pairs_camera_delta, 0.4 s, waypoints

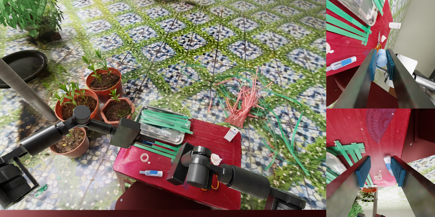R 40 270 697, -24 48 84, -42 73 -53, 37. L -56 150 701, 87 34 34, 48 -65 -59, 17. Base. Camera 815, 0 -59 -81

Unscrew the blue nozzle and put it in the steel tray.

R: position x=+0 y=+0 z=+0 grip=-1 | L: position x=+0 y=+0 z=+0 grip=-5 | base forward=+1 left=+2 turn_left=-2.4
